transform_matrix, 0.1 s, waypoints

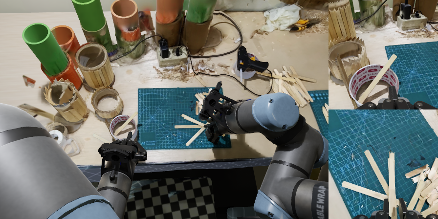R 326 -178 53, 26 22 -94, 86 -49 13, 17. L 293 69 61, 83 -13 -54, -16 -99 0, 0. Camera 76 -4 767, 39 -5 -92, -5 -100 3
right matrix: 0.434 0.862 0.262 0.326 0.843 -0.491 0.220 -0.178 0.318 0.126 -0.940 0.053; gripper: 0.017
left matrix: 0.535 -0.157 0.830 0.293 -0.084 -0.988 -0.132 0.069 0.841 0.001 -0.542 0.061; gripper: 0.000

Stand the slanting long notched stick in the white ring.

right matrix: 0.462 0.843 0.275 0.322 0.820 -0.524 0.229 -0.187 0.337 0.120 -0.934 0.043
left matrix: 0.539 -0.153 0.829 0.293 -0.083 -0.988 -0.129 0.070 0.839 0.001 -0.545 0.061
